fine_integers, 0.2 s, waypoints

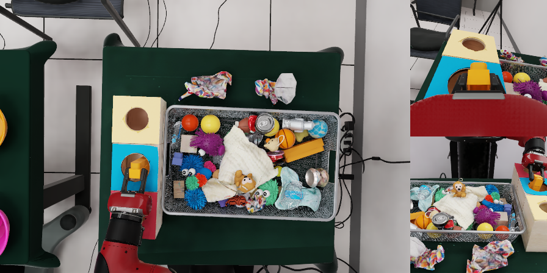R 573 206 177, 91 -14 -40, -6 -98 19, 31. Camera 675 33 1031, -1 -1 -100, -3 -100 1
57306,20560,17676,24759,820,15913,3052

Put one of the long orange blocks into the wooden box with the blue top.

57312,20559,17681,24757,820,15916,4640
